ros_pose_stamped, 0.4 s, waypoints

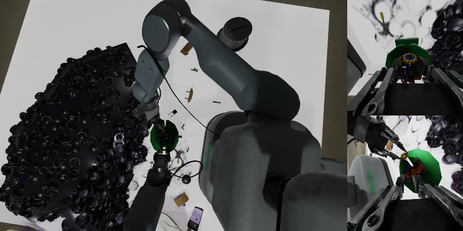R 313 -96 238, -32 55 -77, 76 -33 -56, 23. L 293 14 175, 5 -28 -96, 100 9 3, 40. Camera 246 -89 1187, 2 -12 -99, -99 -16 0
right_pose: {position: {x: 0.3133, y: -0.0962, z: 0.2384}, orientation: {x: -0.816, y: -0.467, z: 0.001, w: 0.340}}
right_gripper: {position: 0.0229}
left_pose: {position: {x: 0.2930, y: 0.0142, z: 0.1750}, orientation: {x: 0.669, y: 0.729, z: -0.086, w: 0.113}}
left_gripper: {position: 0.0400}

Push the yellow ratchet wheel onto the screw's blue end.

right_pose: {position: {x: 0.3137, y: -0.0968, z: 0.2381}, orientation: {x: -0.817, y: -0.466, z: 0.001, w: 0.340}}
right_gripper: {position: 0.0233}
left_pose: {position: {x: 0.2861, y: 0.0097, z: 0.1716}, orientation: {x: 0.646, y: 0.745, z: -0.064, w: 0.153}}
left_gripper: {position: 0.0000}
